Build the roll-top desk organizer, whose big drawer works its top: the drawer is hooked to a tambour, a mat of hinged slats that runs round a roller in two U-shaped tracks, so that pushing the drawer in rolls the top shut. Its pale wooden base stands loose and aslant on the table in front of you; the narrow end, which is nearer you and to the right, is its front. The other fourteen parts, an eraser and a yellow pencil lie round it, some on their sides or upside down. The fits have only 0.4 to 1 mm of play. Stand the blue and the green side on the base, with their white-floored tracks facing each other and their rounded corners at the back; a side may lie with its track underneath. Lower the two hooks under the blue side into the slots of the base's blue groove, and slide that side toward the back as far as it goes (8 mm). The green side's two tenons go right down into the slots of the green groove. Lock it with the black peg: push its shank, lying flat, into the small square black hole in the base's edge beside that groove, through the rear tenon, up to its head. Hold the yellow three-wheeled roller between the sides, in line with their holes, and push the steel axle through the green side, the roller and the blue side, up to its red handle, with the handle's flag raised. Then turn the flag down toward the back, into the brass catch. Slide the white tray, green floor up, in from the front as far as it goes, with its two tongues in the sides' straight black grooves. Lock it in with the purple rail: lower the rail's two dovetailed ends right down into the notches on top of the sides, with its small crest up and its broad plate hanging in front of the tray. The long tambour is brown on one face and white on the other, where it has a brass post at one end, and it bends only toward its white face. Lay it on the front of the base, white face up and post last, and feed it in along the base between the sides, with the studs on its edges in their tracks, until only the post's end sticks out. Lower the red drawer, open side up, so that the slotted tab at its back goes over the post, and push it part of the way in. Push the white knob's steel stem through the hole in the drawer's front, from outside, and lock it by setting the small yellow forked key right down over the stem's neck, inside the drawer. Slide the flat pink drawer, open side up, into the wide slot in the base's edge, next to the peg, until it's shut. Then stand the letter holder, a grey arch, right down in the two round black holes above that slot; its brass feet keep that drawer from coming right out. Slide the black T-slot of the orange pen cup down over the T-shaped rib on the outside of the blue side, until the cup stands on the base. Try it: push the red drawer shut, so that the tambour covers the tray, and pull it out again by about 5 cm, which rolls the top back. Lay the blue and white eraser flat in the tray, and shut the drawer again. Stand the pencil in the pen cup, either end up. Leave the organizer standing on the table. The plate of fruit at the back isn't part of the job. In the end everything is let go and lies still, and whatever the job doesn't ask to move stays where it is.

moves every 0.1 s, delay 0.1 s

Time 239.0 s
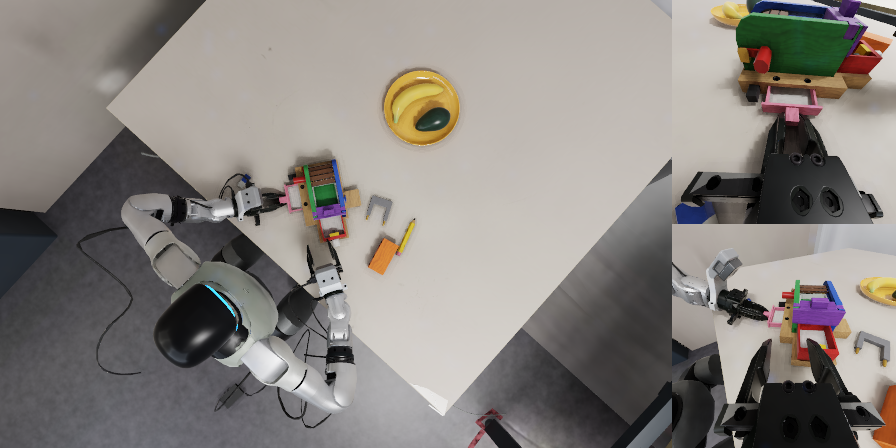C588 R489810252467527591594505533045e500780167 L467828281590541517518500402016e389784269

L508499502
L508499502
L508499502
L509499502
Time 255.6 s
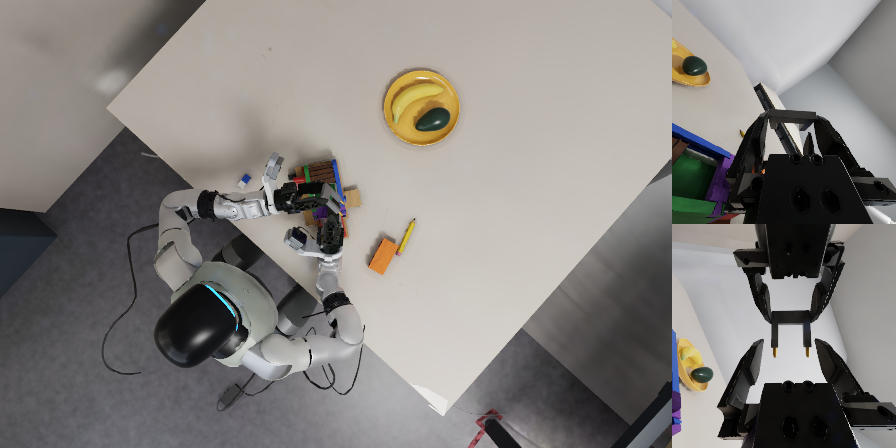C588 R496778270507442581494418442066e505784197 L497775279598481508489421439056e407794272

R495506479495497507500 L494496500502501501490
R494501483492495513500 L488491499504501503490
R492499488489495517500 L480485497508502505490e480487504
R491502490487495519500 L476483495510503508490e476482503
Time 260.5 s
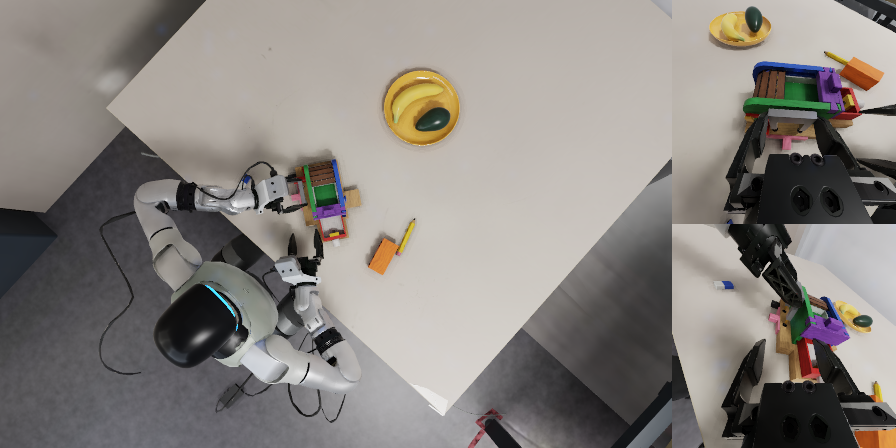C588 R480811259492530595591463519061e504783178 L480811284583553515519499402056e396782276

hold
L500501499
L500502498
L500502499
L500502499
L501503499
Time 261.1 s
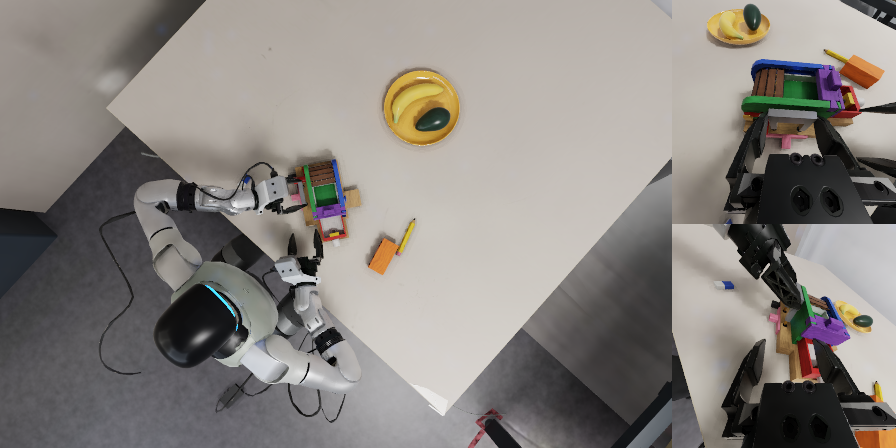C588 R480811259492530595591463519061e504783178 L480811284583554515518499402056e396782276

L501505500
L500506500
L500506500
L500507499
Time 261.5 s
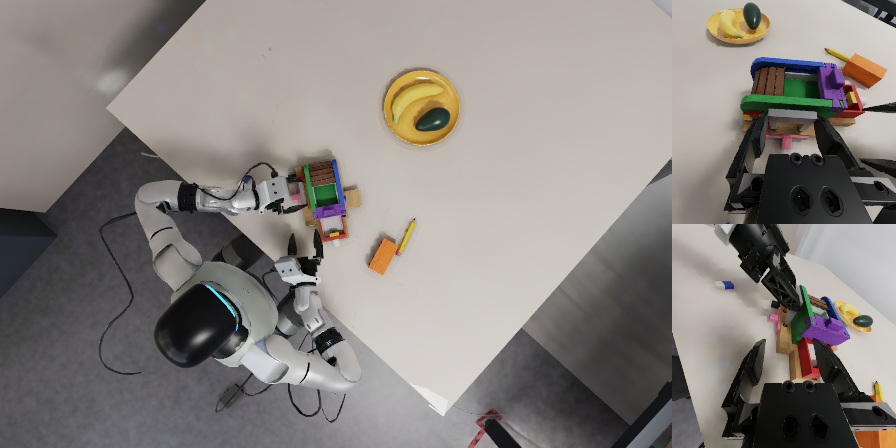C588 R480811259492530595591463519061e504783178 L480813284583553515518500402056e396783275

L500508499
L500507499
L500506500
L500504500
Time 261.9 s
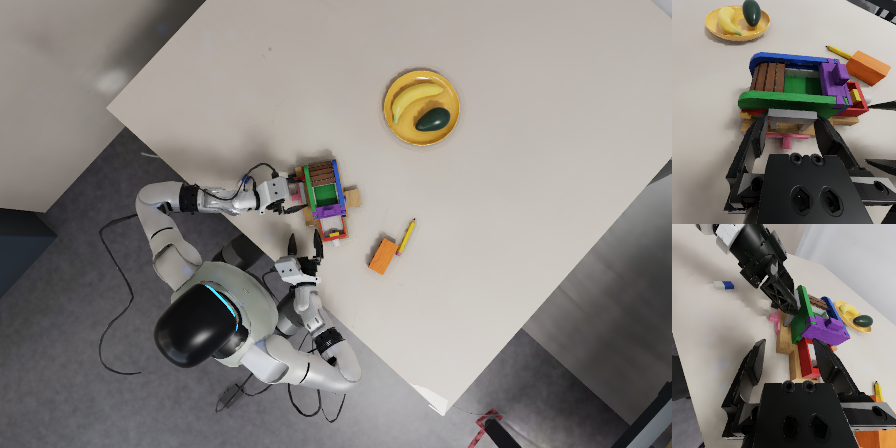C588 R480811259492530595591463519061e504783178 L480815284583553515518500402056e396784275

L500502499
hold
hold
hold
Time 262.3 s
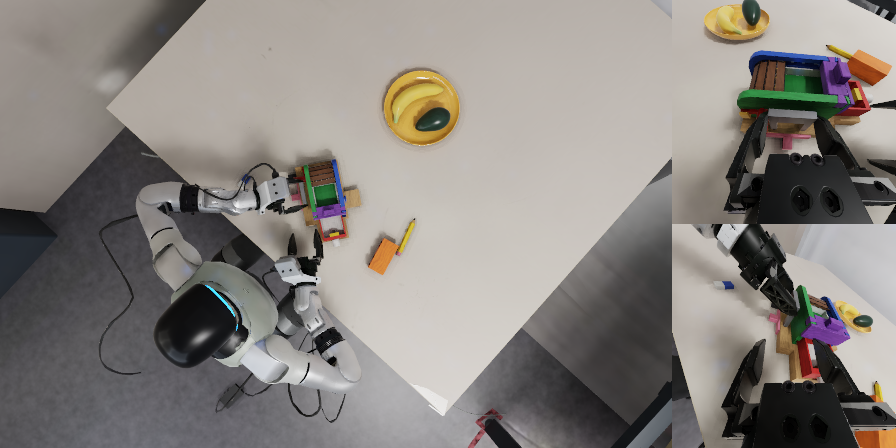C588 R480811259492530595591463519061e504783178 L480815284583553515518500402056e396784275

hold
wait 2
R502500497499499498500 L500501499500501500514
R503500494499497496500 L500501499500501500509
R505500491498495495500 L495493499500500500507
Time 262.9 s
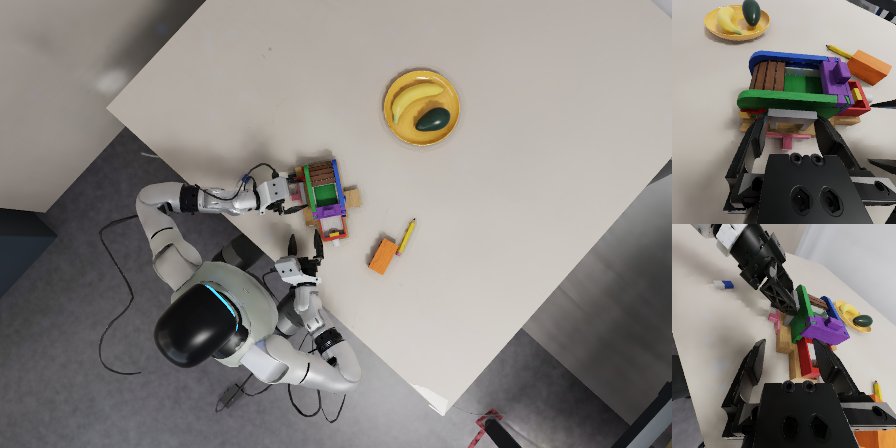C588 R481812258492531595591463520061e504781177 L481815283584553514517499402065e395784275

R505499490498493494500 L489485501
R508498487498490490505 L488474500
R510498484497488488505 L492468500501502498500
R512498483496486486505 L504464503501506496500
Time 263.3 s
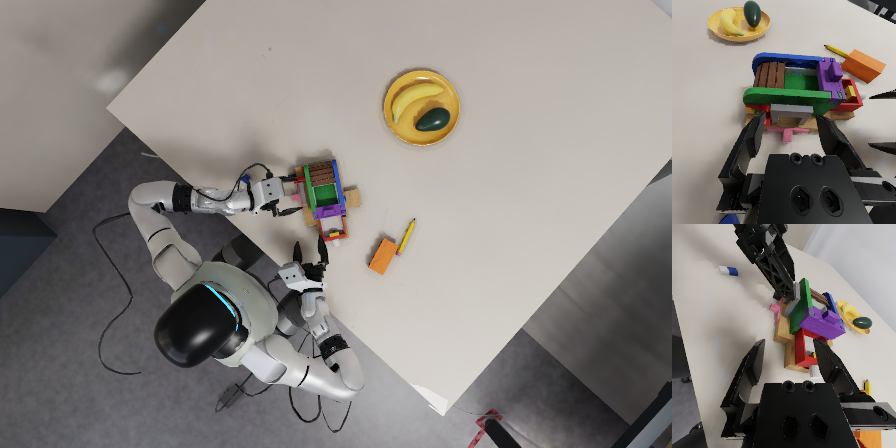C588 R484811253486536592584455530065e505775174 L477809284583553515517501401064e394779276

R513499483495486485500 L515462507501510495500
R510500487496489488500 L516470507501509496500
R510501488496490489500 L520483513501509498500
R512501488496489489500 L528492515500511498500
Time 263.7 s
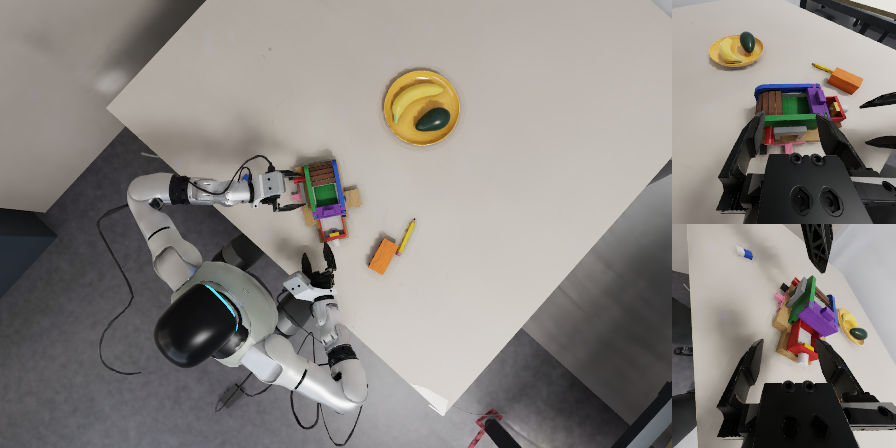C588 R486811248479542588573447542067e506768171 L481800285587549507507502400064e396775279

R514501488496490488500 L530495517500510498500
R516500487495489487500 L522506516500509500500
R518500485495487485500 L518510514499509500500
R522499484494486483500 L513510511499508499500
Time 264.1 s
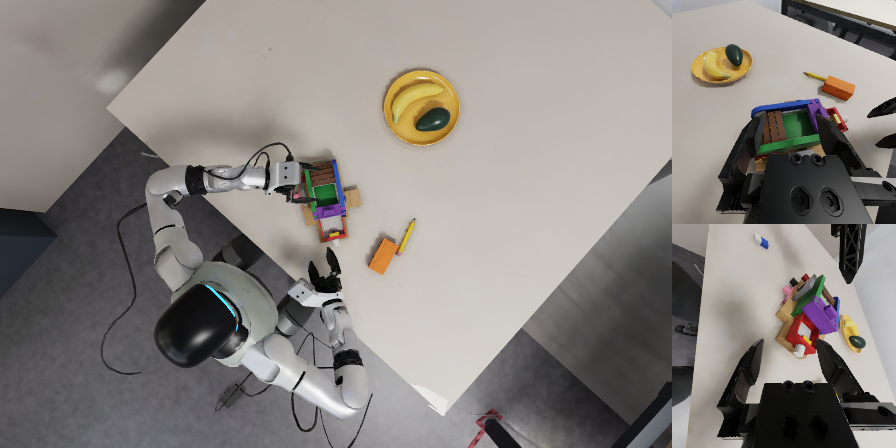C588 R490811243473551582558440556067e506763169 L492800288588547492491499400064e405778282

R522499484494485482500 L508508509500505499500
R523498485494485482500 L503503507
R524499485494485482500 L503497505
R525498486494486482500 L502494505
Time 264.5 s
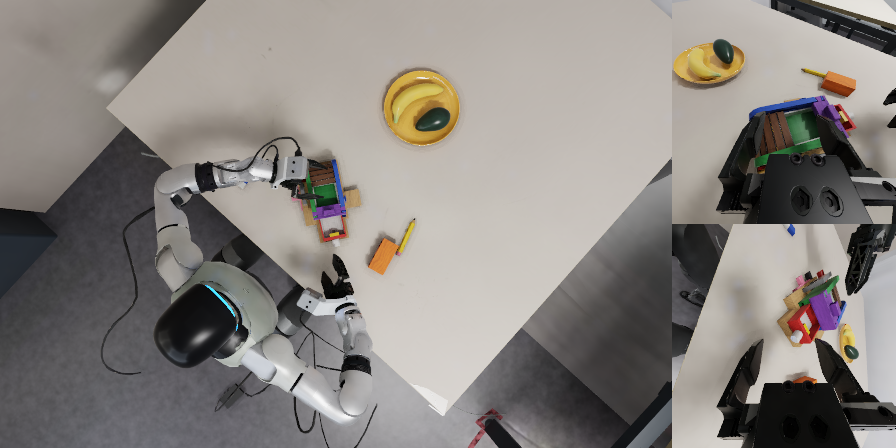C588 R495811238468561572533436569067e506758168 L494803289587547487486498401064e408780282

R526498486493486482500 L502493504
R526497487493486482500 L502493504
R527496488494486482500 L502493504
R527496488494487482500 L502494503
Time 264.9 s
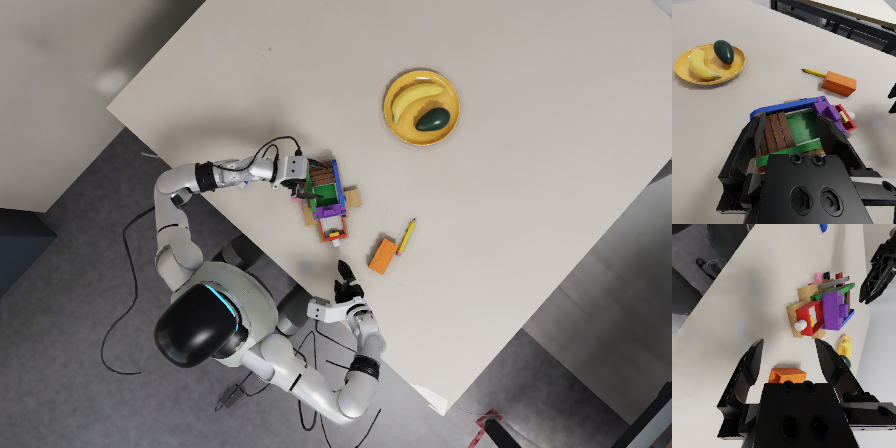C588 R500811234468572561507437578067e506756169 L494803289588547487486499401064e408780282

R528496489494487481500 L501496503
R527496490494487481500 L500497502
R527495491494486482500 L500498501
R526495493494486482500
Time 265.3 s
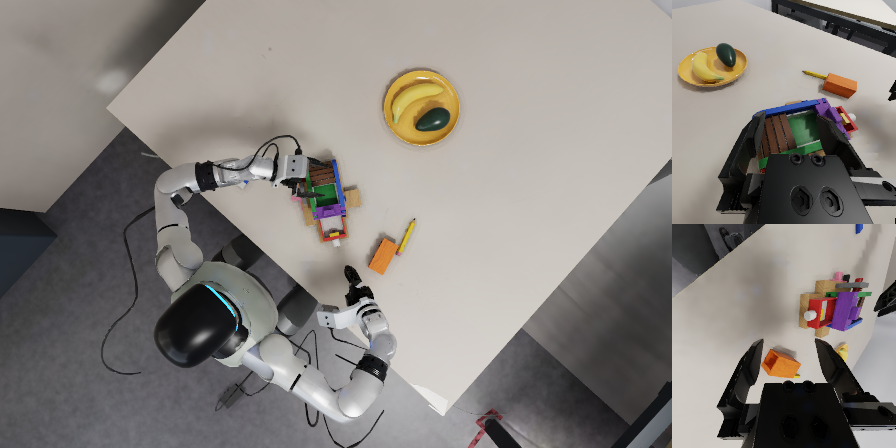C588 R506810230473582550480444580067e507754171 L494802290588546488487499401064e408779282

R525496494494487482500
R525497495494487481500
R525496496494487481500
R524497498494487481500
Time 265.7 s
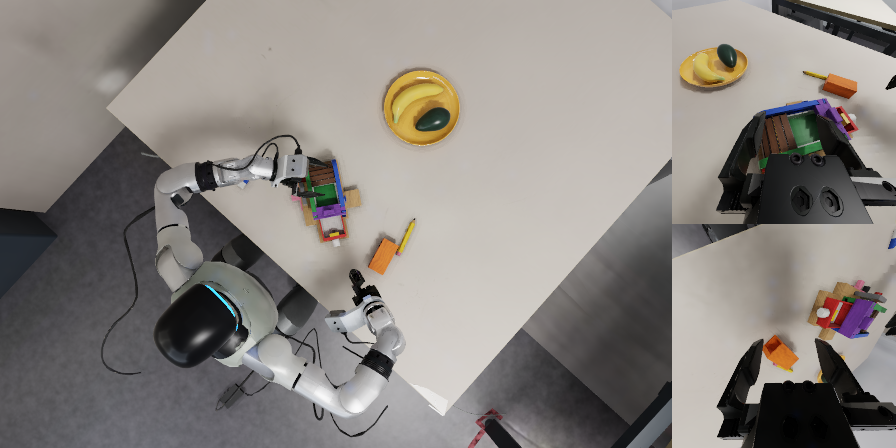C588 R512811228481590539455456578067e509755174 L495802290588546488486499401064e408779282

R524497499494488482500e504504508
R522499502495488482500e504506509
R522498505496488481500
R522499506495487481500
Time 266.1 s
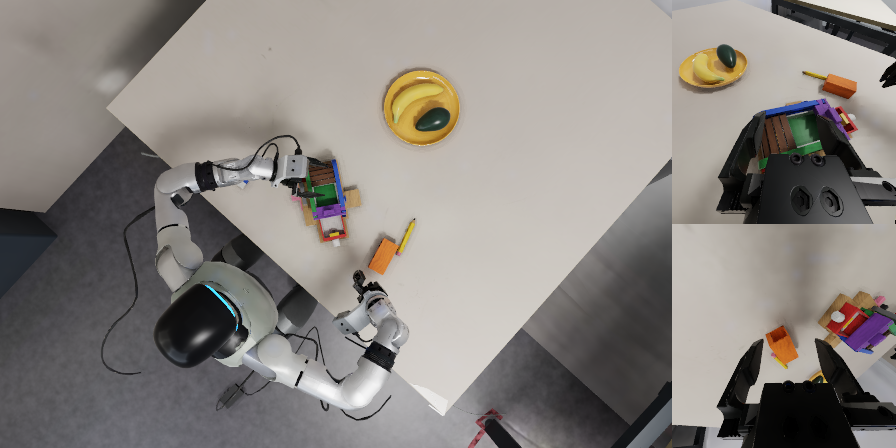C588 R516812227490595531437470571067e510756177 L495802290588546488486499401064e408779282

R520501508495487481500
R517503510495487482500
R516504510496490483500
R512502510498492487500
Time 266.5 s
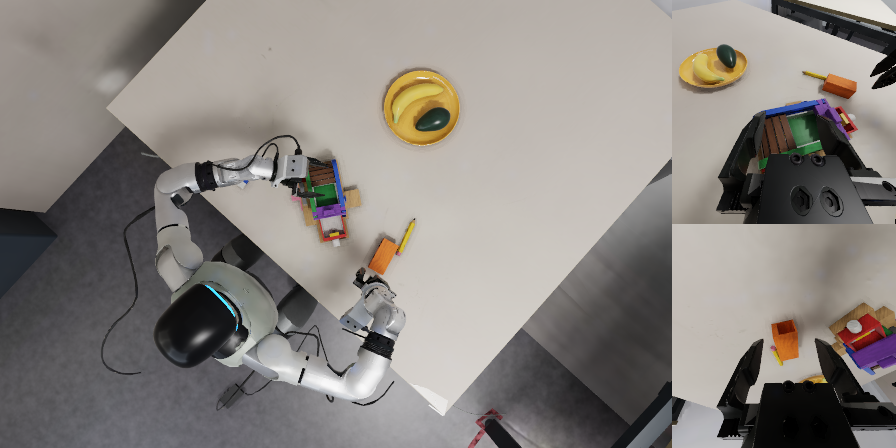C588 R519816229504597523419490558067e512758182 L495802290588546488486499401064e408779282

R511500509498495489500
R511500508499496490500
R510500508499496491500
R510499506500498493500
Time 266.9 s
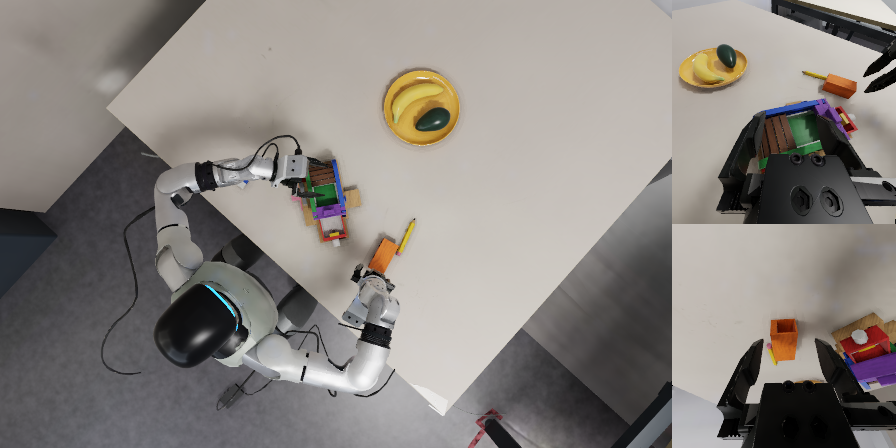C588 R520818231511597521414499551067e512759185 L495802290588546488486499401064e408779282

R509500505500500496500
R509500506501502497500
R508500505501502497500
R509498504501503497500
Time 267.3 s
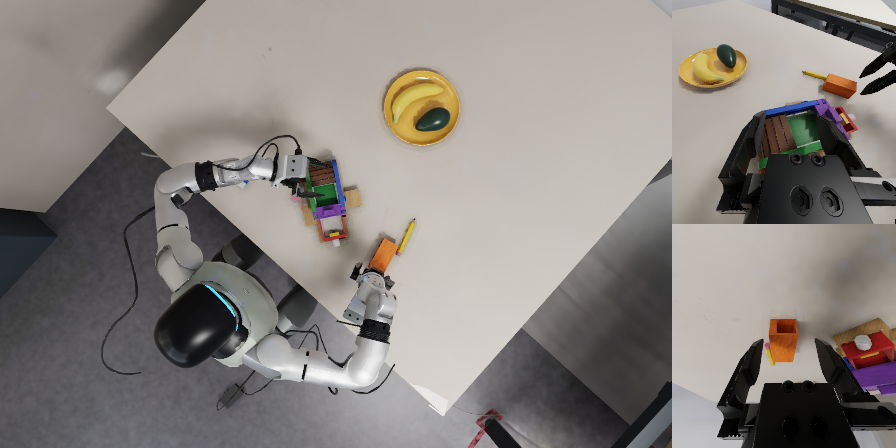C588 R521819233513597520413501549067e512760186 L495802290588546488486499401064e408779282

R508497502501502498500
R508497501501502498500
R508496501501502498500
R507496501501503498500
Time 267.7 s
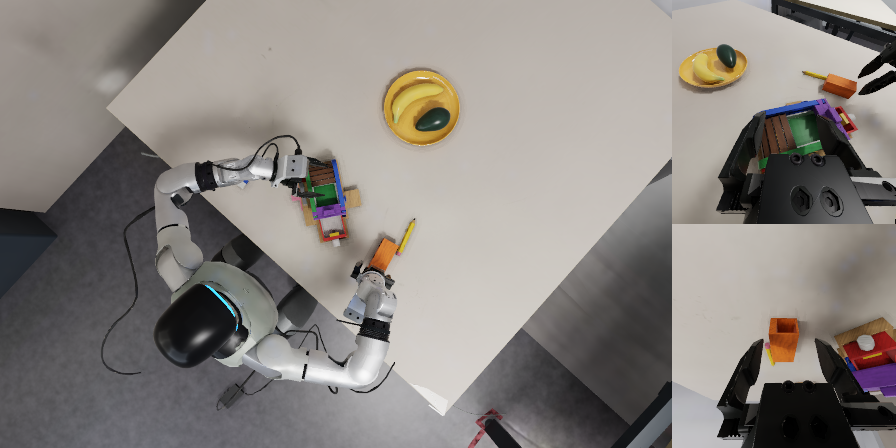C588 R521820233514597520413502549067e512760187 L495802290588546488486499401064e408779282

R506496501
R504496502
R502497502
R501498501
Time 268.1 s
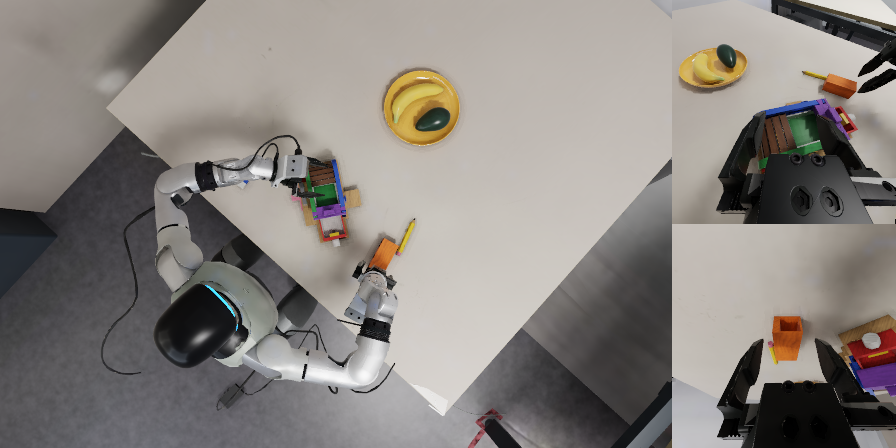C588 R522819233515597520414503551067e512760187 L495802290588546488486499401064e408779282

hold
hold
hold
hold
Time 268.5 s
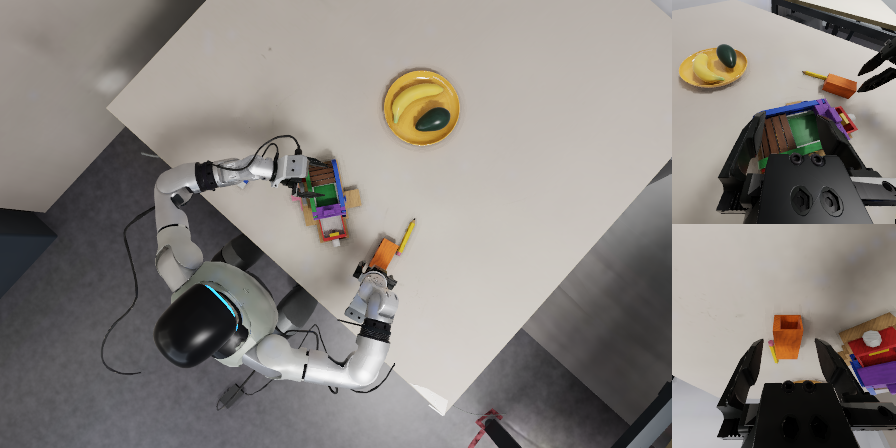C588 R523819233515597520414503551067e512761187 L495802290588546488486499401064e409779283

R501507501 L500500500501503502500
R503515502501500500500 L500501499501506504500
R504522503501501500494 L499503500502510508500
R504525502500501499494 L497507501503513512500
R502520501 L497507501504515514500
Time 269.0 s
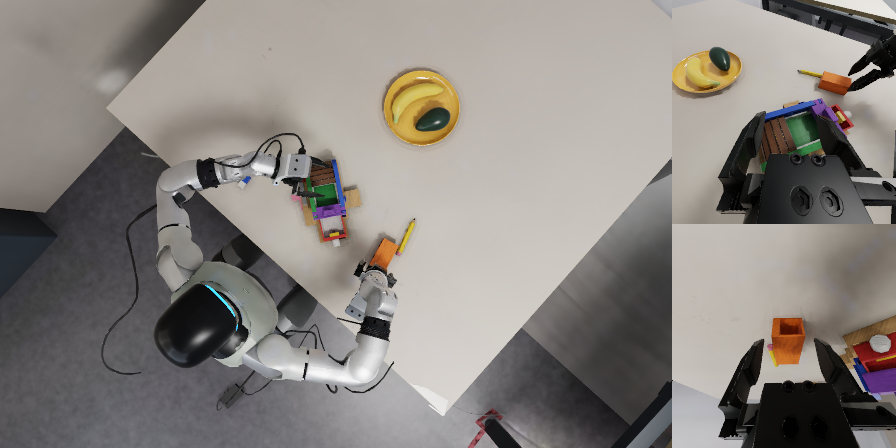C588 R523824235515596522415502552062e512763187 L495800289583551479475501403064e412776284

R502515499 L496509501504516515500
R501510499 L496510501502514514500
R500509499 L496510501502512512500
R500507498499499501460 L496509502501508509500
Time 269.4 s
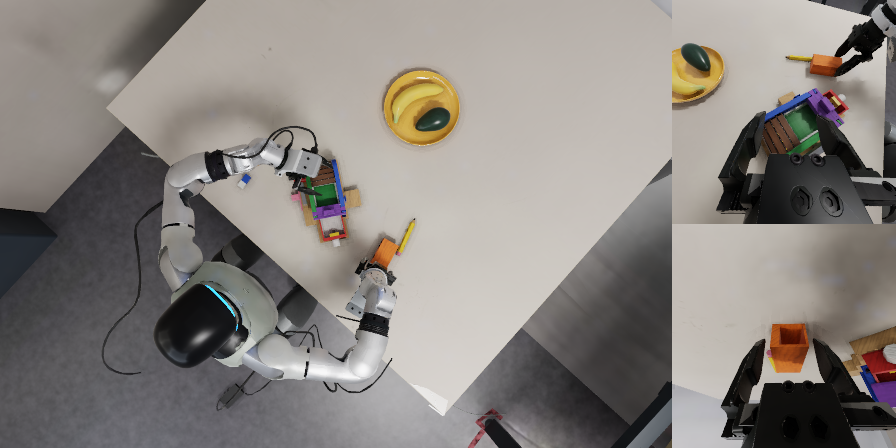C588 R524827235517596522415503553061e512765188 L495801289571563467457501409064e418772286

R500505497499499501460 L497507501501506507500
R499494497499499500460 L498504501501503504500
R498484498499499500460 L499503501
R497478501500503505460 L500502501
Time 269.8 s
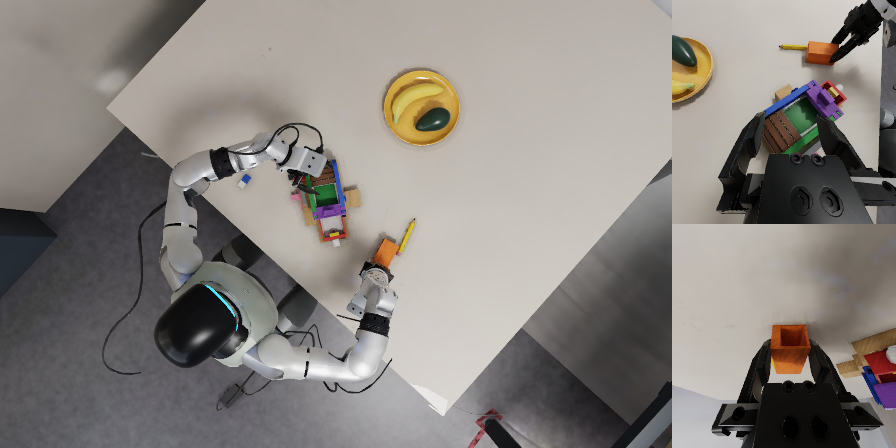C588 R525826234517596521415503553043e512764189 L495802289565567465453499412064e420770286

R495477505502507510460
R494479506502512515490
R494478507502515517490
R494478509502516518490
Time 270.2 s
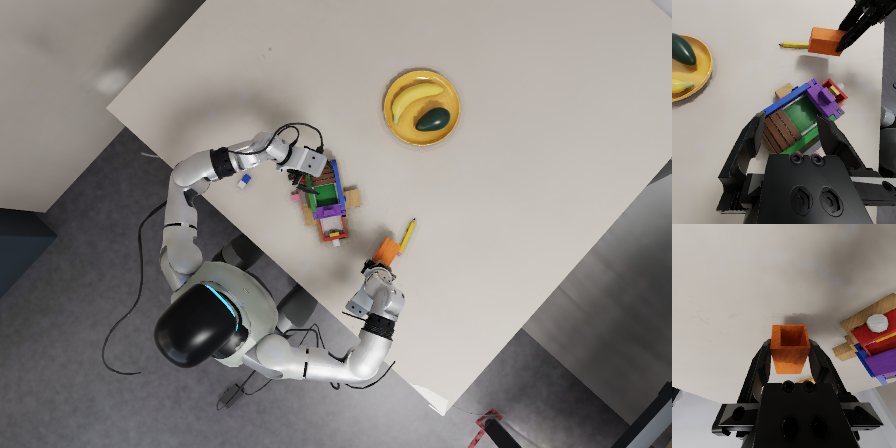C588 R524817237507597523422491562043e513760190 L495802289565567465453499412064e420770286

R493480509502515519490
R493482510502515519490
R493483511502516519490
R493484512503516519490
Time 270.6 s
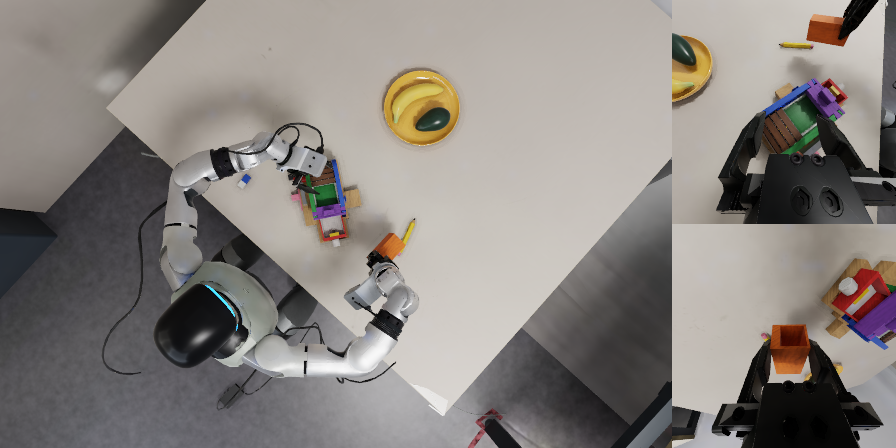C588 R523810241494596526436477574043e513758194 L495802289565567465453499412064e420770286

R493484513503516519490
R494485514503516519490
R494484516503516519490
R495485517503516518490
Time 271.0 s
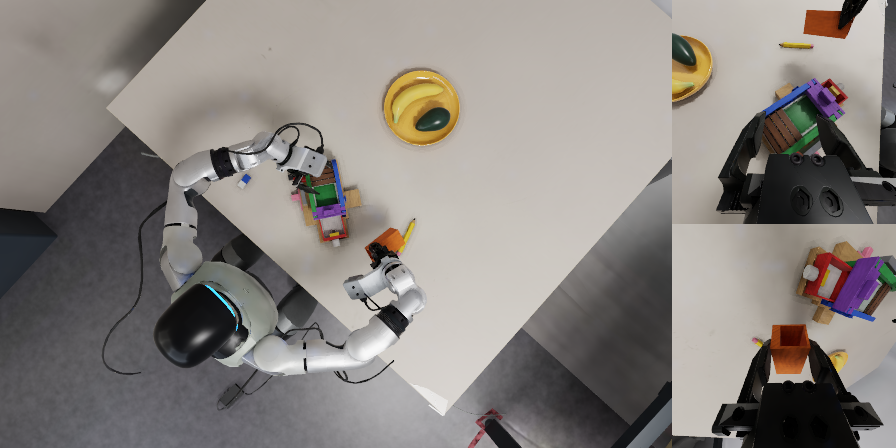C588 R521803247478592532461462584043e512757199 L495802289565567465453499412064e421770286

R496484517504516518490
R496484518504516518490
R496484519504517518490
R496486518503517518490
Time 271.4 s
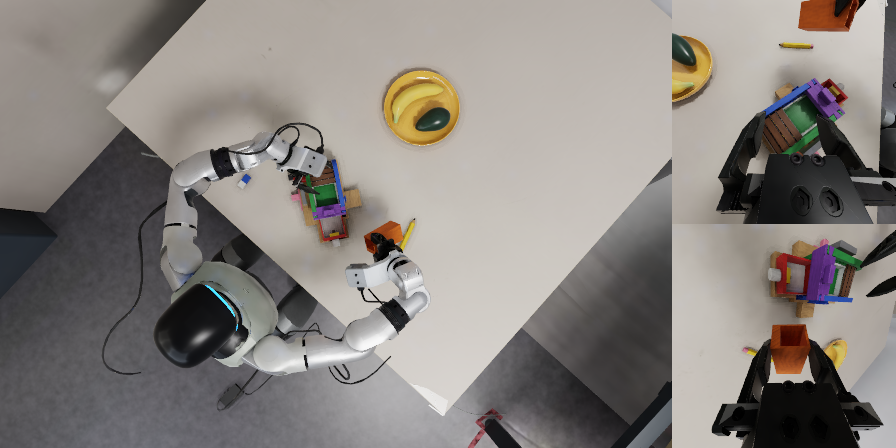C588 R520798253468586540483453587043e512758203 L495802289565567465453499412064e421770286

R496487518502517519490
R495487519503516519490
R495487520503516519490
R495488519503516518490
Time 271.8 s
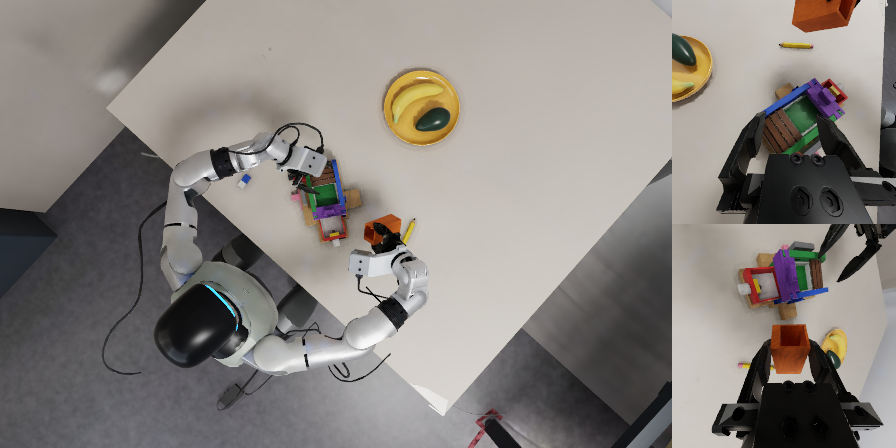C588 R520793259460577549511451586043e512759203 L495802289565567465453499412064e421770286

R496487520504516518490
R496488520504516518490
R496488520504516519490
R496489519503516519490
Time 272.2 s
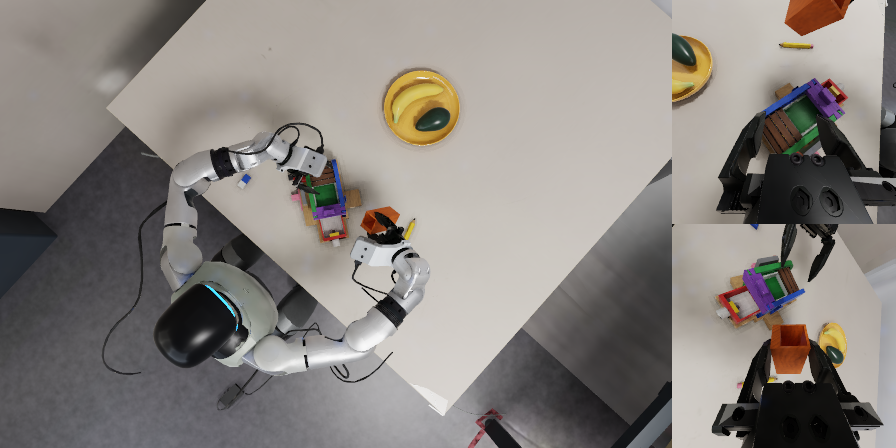C588 R519788267456565561540453579043e512759202 L495802289565567465453499412064e421770286

R496489519503516519490
R495490518504516518490
R495491517504516518490
R495492517503516518490
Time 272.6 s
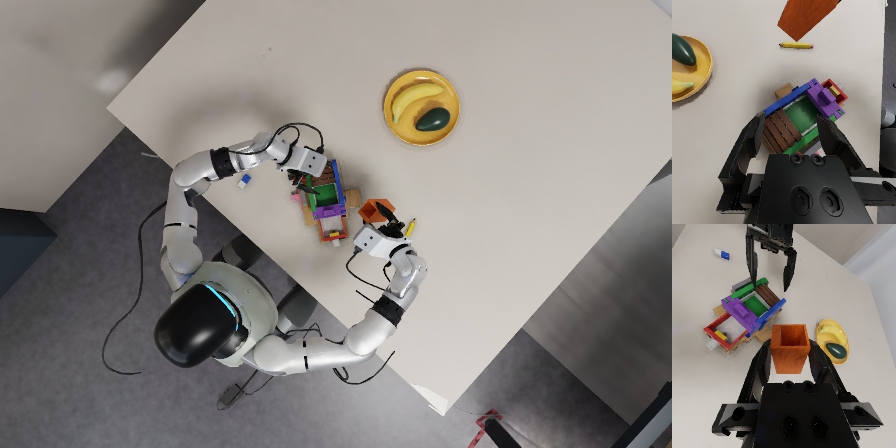C588 R519785272456555571561460569043e512758200 L495802289565567465453499412064e421770286

R494493517503516518490
R494495516504517518490
R493496515504516518490
R492497514504516518490
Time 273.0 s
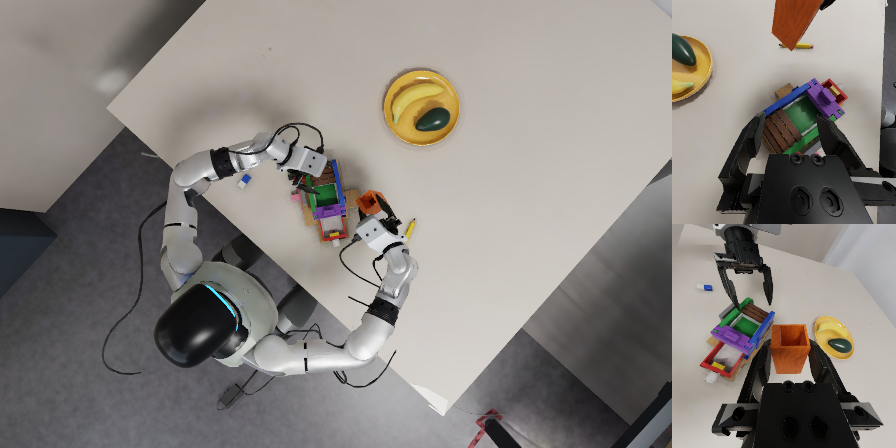C588 R518784277462543582582475551043e513759198 L495802289565567465453499412064e421770286

R492497513504516518490
R491500511504516518490
R490502511504515518490
R490504509504513516490
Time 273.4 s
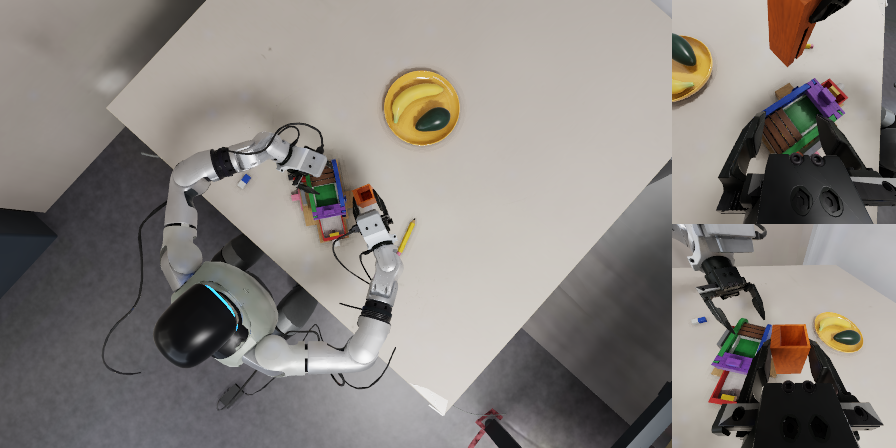C588 R516785281471533590594492533043e513761196 L495802289565567465453499412064e421770286

R492503507504511513490
R492501505503508509490
R492500504503504505490
R492501503502501502490
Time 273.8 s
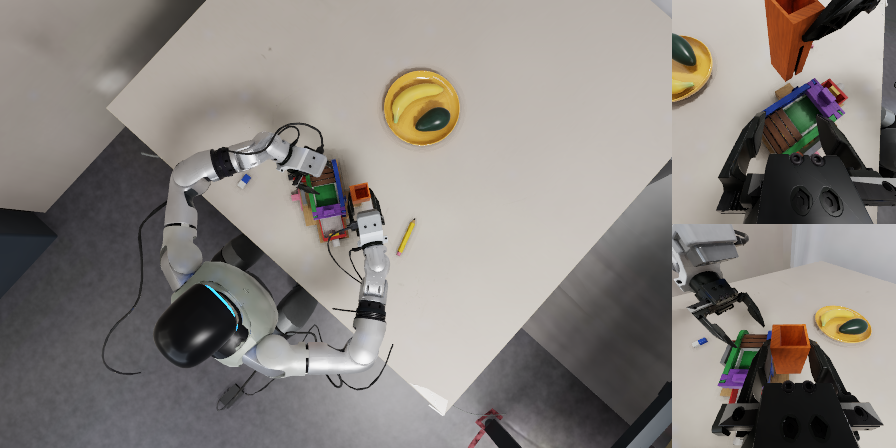C588 R514788282478529593597502523043e513764195 L495802289565567465453499412064e421770286

R492503502
R492503502
R493502501
R495500501
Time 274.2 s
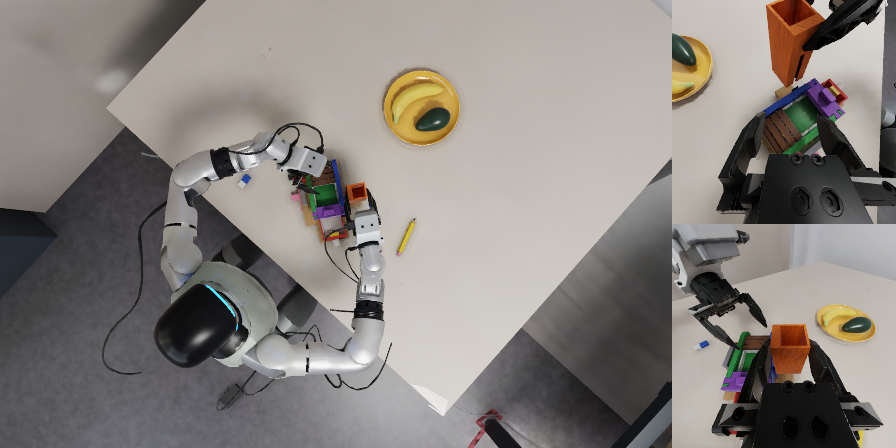C588 R513789282478527594598504521043e512765195 L495802289565567465453499412064e421770286

R497499501
R498499501
R498499501
R498499501
R498499501
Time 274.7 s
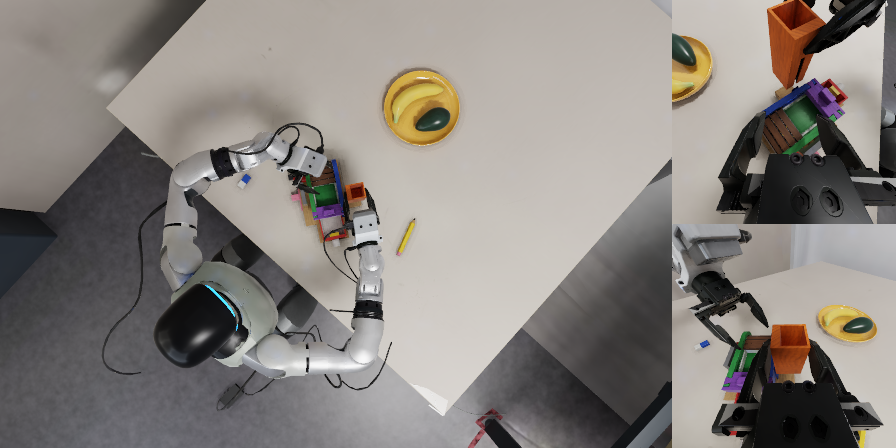C588 R512789282478527594598504522043e512765195 L495802289565567465453499412064e421770286

hold
hold
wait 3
R498501498
R497503496
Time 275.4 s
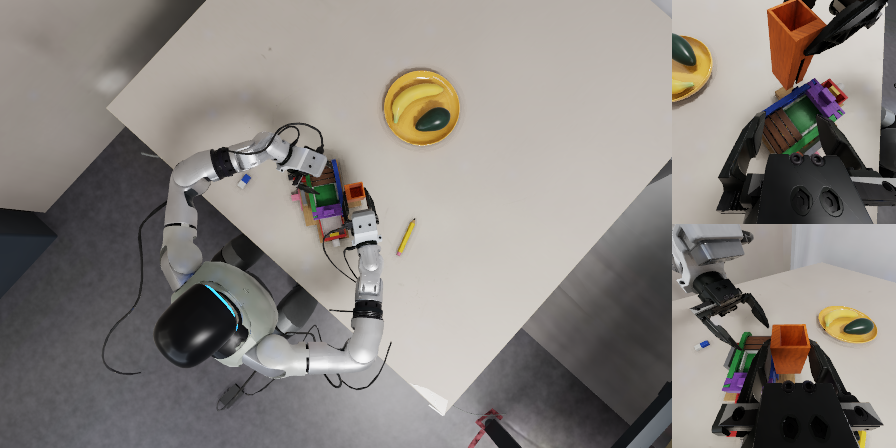C588 R512789282478527594598503522043e512765194 L495802289565567465453499412064e421770286

R496504495
R498503496
R499502498
hold
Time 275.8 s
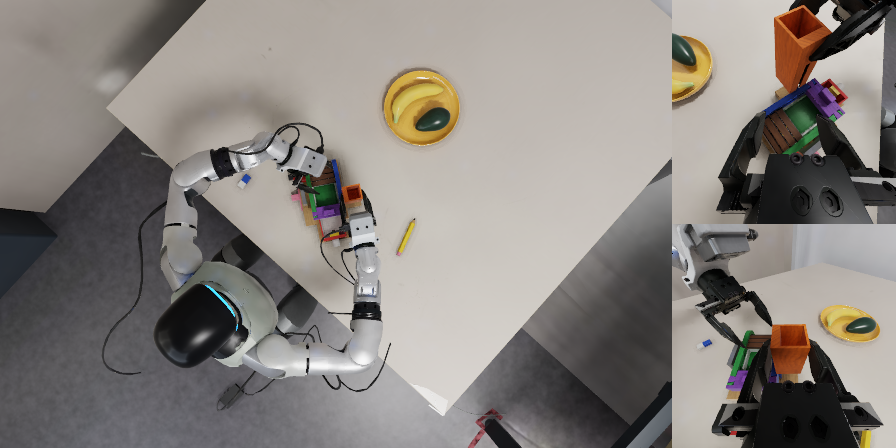C588 R510790281478526594597503522043e512766194 L495802289565567465453499412064e421770286

R502501499
R502501499
R502501499
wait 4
R500501499
hold
R499503500
R497503501
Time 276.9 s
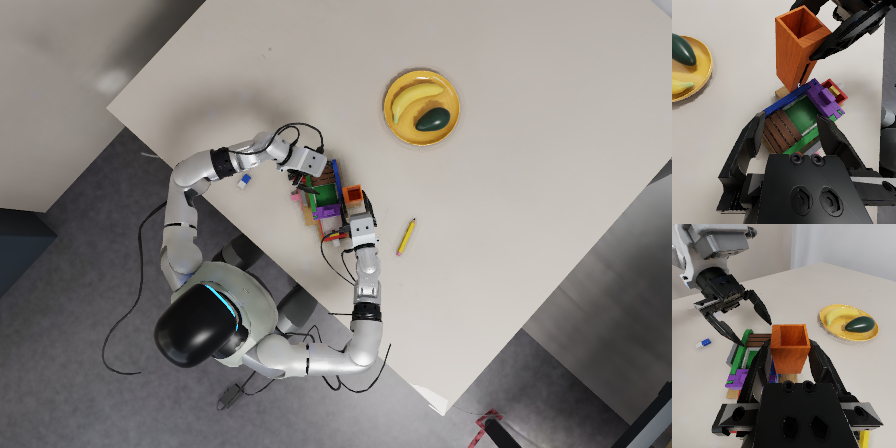C588 R511790281478527594598503522043e512766193 L495802289565567465453499412064e421770286

R497504501
R498505501
R498506500
R498506500
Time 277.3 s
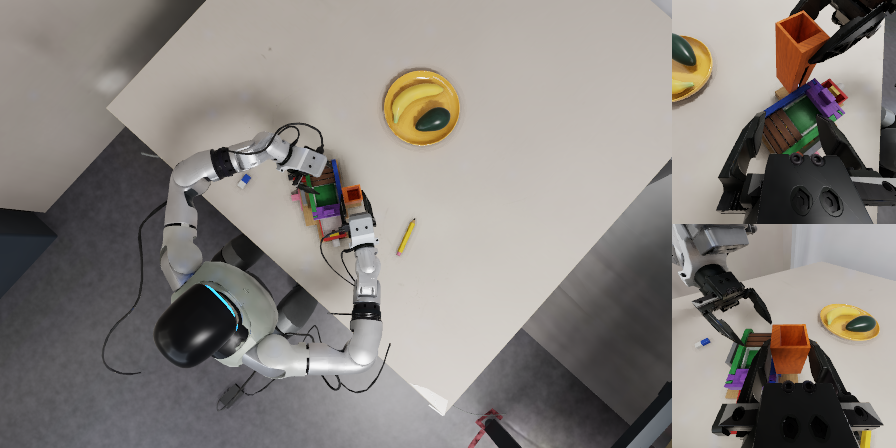C588 R510791281478527594598503522043e512767194 L495802289565567465453499412064e421770286

R499507500
R499508501
R499509501
R498509501
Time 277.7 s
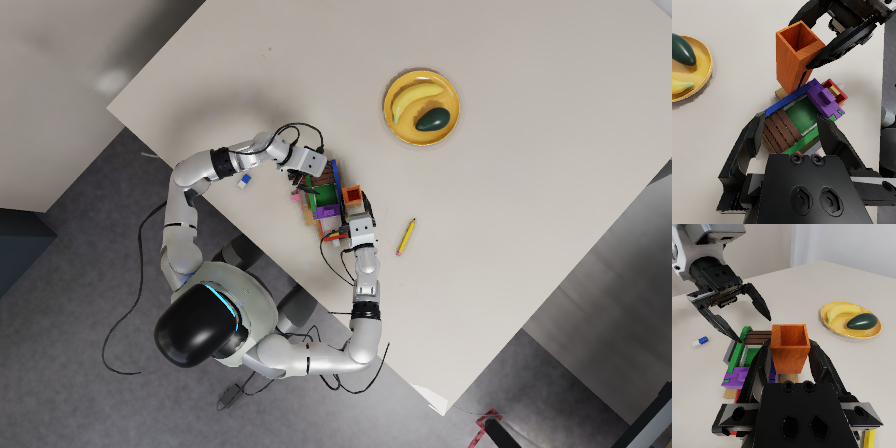C588 R510793281479527594598503521043e512768194 L495802289565567465453499412064e421770286

R498508501
R498508500
R499508500
R498508500
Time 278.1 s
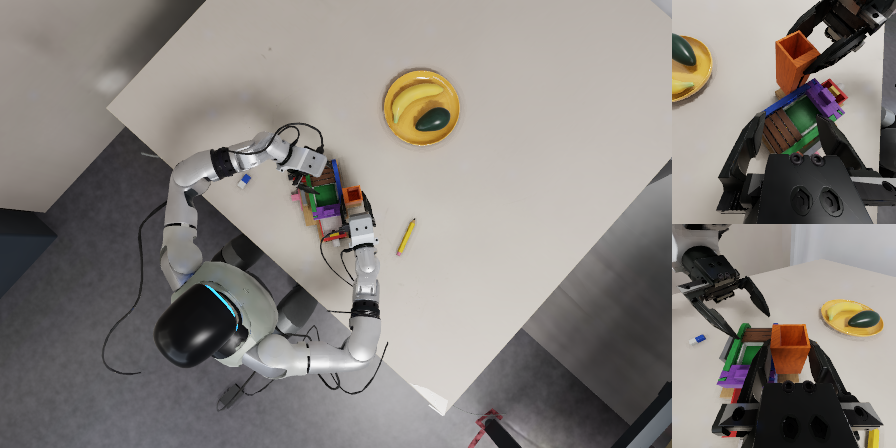C588 R511796281479527594598503521043e512770194 L495802289565567465453499412064e421770286

R498508501
R499509501
R499509501
R498509500
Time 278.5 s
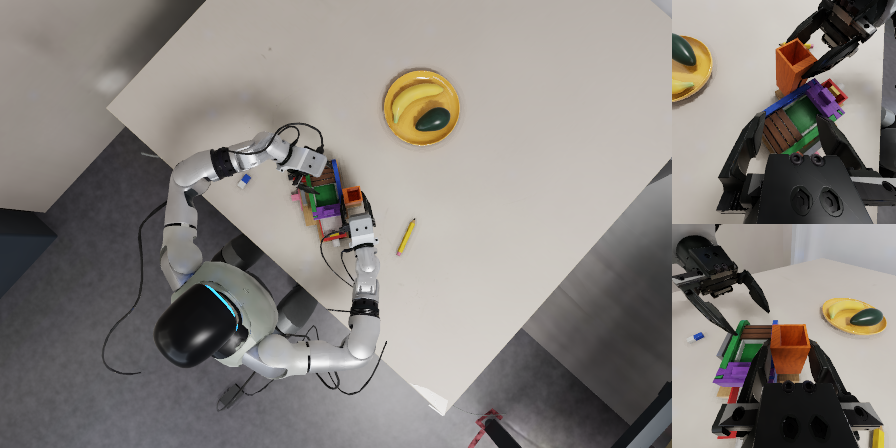C588 R511798281478526594597503522043e511771195 L495802289565567465453499412064e421770286

R500500500
R500500500500500500490
hold
hold
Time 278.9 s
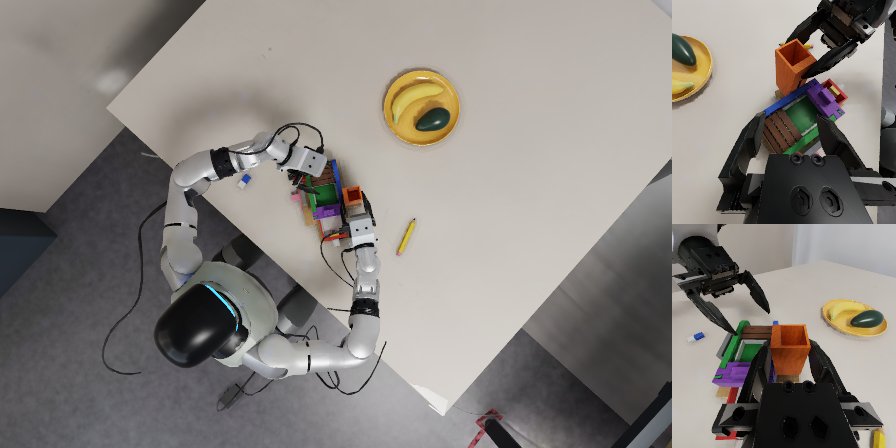C588 R511798281477525594597502523043e511771195 L495802289565567465453499412064e421770286

hold
R500504500
R500507500
R499508501
R498508501
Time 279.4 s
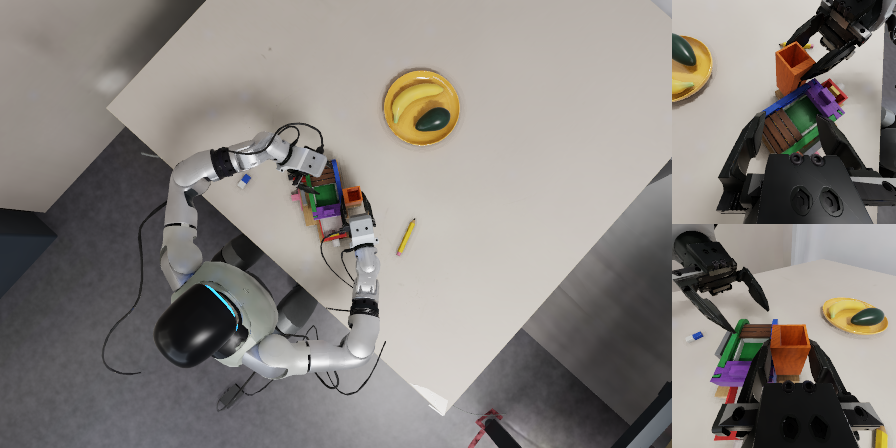C588 R511800281478525594598503522043e511772195 L495802289565567465453499412064e421770286

R499509501
R499509501
R500500500500500500490
R500500500
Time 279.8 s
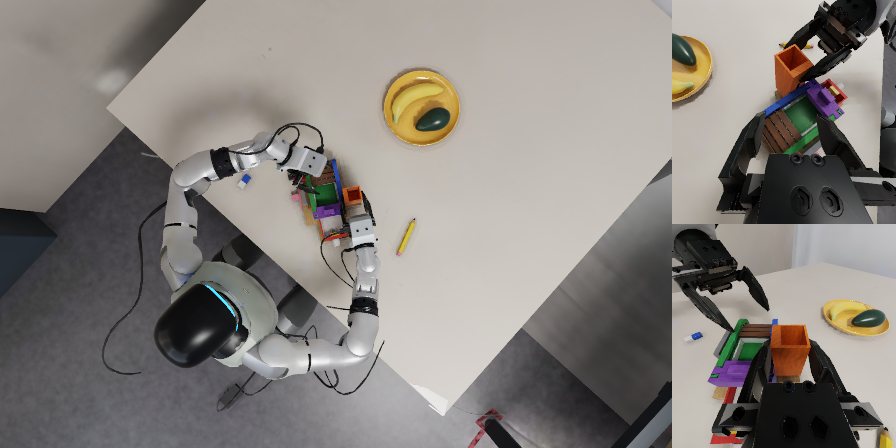C588 R511800282477523595597502523043e510773196 L495802289565567465453499412064e421770286

hold
hold
hold
R500504500500500500507
R500507501
